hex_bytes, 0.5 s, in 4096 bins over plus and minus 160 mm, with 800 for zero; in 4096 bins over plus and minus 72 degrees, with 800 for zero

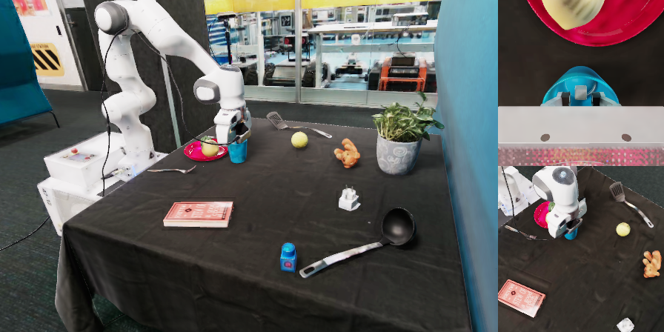R -76 464 1070, 0 100 0, 44 0 90, 26. Camera 527, -3 46 89, 100 7 0

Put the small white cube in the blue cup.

7CC83A4DE800800800A27
